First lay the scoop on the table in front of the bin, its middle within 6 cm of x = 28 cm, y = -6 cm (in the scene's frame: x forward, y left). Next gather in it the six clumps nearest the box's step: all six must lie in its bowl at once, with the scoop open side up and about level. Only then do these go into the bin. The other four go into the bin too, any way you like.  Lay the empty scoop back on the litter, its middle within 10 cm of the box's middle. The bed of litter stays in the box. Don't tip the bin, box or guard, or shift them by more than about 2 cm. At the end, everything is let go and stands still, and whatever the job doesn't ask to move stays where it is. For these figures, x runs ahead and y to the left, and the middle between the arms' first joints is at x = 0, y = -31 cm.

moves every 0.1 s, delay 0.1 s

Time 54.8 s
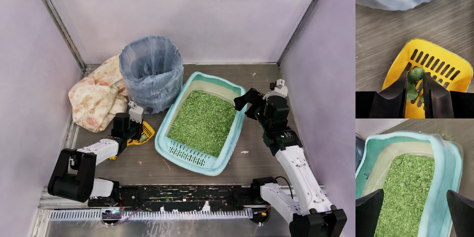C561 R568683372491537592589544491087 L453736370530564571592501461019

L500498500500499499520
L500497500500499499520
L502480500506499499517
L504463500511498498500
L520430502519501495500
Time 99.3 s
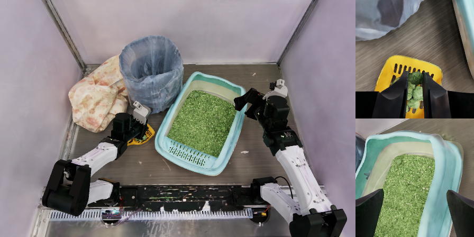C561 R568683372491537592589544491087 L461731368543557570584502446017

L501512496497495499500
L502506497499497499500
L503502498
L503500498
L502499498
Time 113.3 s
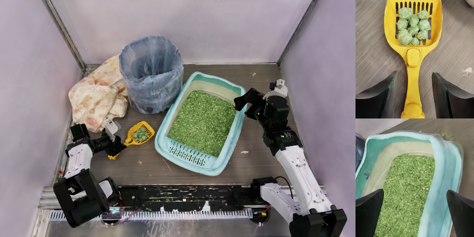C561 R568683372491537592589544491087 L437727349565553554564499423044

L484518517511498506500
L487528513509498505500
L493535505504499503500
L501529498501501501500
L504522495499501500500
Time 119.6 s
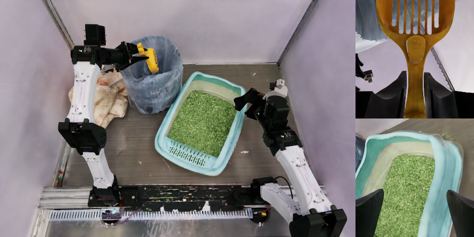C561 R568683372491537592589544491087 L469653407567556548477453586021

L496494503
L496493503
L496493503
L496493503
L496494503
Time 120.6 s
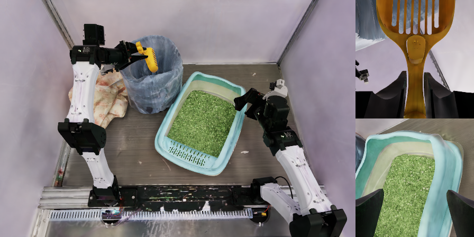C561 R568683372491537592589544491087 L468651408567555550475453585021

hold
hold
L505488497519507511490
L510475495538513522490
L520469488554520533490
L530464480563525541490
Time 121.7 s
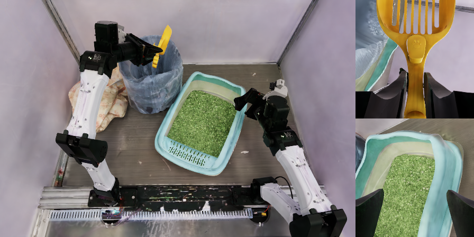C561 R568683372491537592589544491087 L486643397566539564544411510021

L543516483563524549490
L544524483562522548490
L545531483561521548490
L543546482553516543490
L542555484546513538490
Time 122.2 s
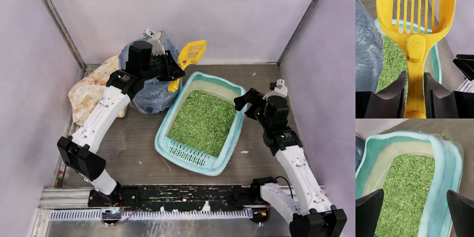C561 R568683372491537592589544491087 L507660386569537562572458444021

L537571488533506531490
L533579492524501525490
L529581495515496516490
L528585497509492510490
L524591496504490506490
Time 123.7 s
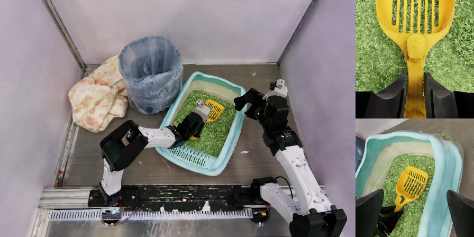C561 R568683372491537592589544491087 L526733372551554567580499440021

L496510495501498502490
L496510495501498502490
L496509495500498503490
L497508495
L498505497
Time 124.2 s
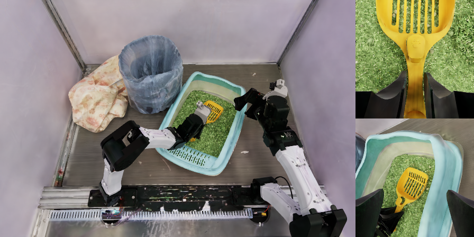C561 R568683372491537592589544491087 L526734371550555568581500441021

L497503499
L497503500
L498502500
hold
hold
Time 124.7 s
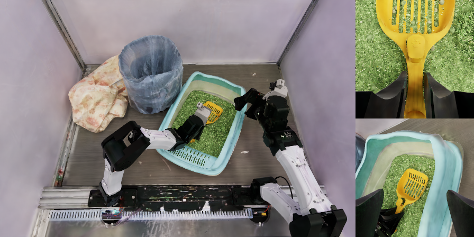C561 R568683372491537592589544491087 L526735371548555568581501442021

hold
L499500500500500500529
L500499500500500500529
L498482496498504497528
L497466493497508494500
L487440482499518495500
L478413474504527497500
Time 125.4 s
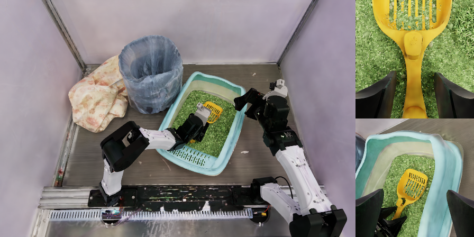C561 R568683372491537592589544491087 L525733368552557564578498438050

L474407474508525496500
L475416475510521496500
L481452479507514499500
L485484484503508503500
L490500490501505504500
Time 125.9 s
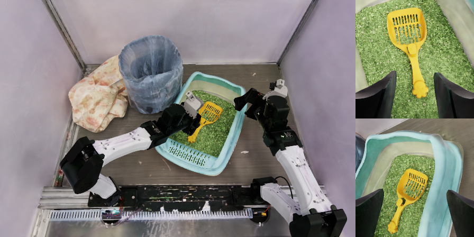C561 R568683372491537592589544491087 L517702363567545559566499425050

L493501493501503503500
L495495496502503501500
L497490497502503500500
L498489498503503499500
L498488498503503499500
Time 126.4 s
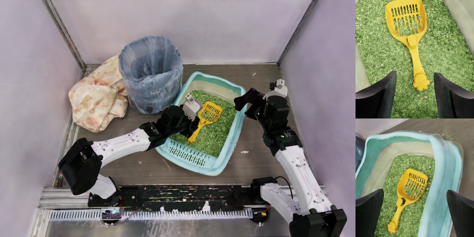C561 R568683372491537592589544491087 L516706361566549558566500425050

L498488498503503499500
L499489498503503499500
L499493499
hold
L499502500
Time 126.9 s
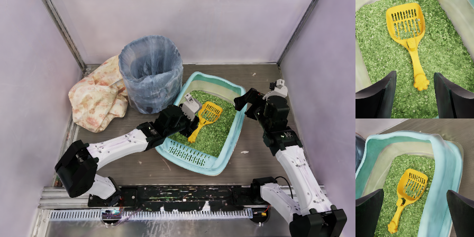C561 R568683372491537592589544491087 L516702361568546557564501423050

L500503500
L500502500
L500502500
L500502500
hold
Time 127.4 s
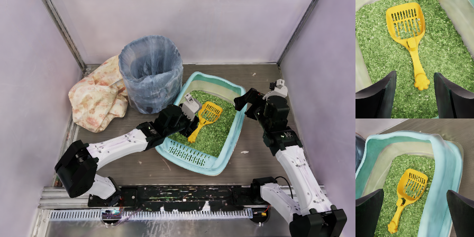C561 R568683372491537592589544491087 L515702361568546557564501423050

hold
hold
hold
hold
hold
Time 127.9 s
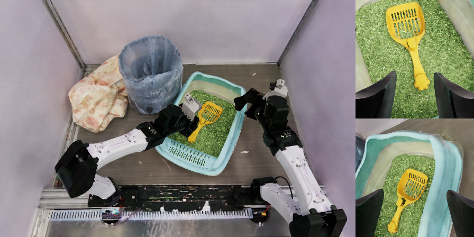C561 R568683372491537592589544491087 L515702361568546557564501423050

hold
hold
hold
hold
hold
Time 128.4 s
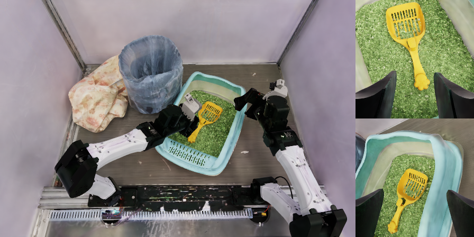C561 R568683372491537592589544491087 L515702361568546557564501423050

done
